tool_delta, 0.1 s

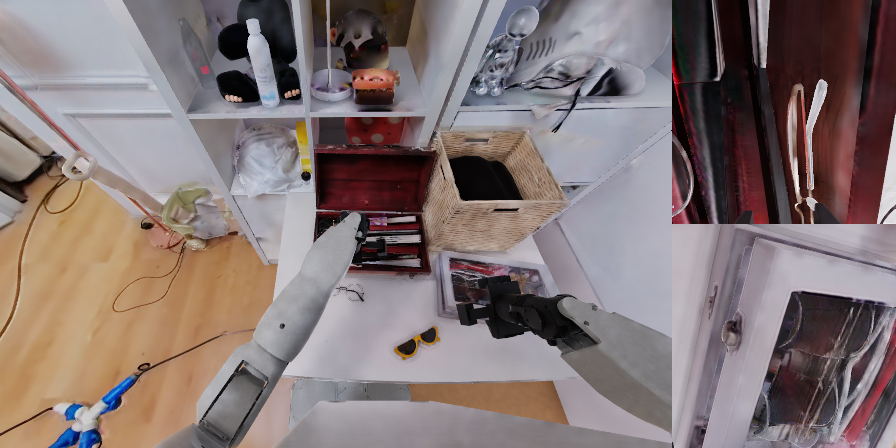R 362 627 166, 2 94 34, -14 -33 93, 80. L 38 730 333, -1 100 4, -3 4 -100, 21. Base. Head 0 58. Camera 804, 0 85 53, 100 0 0

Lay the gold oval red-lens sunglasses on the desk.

R500500500500500500499 L501499499500500500495
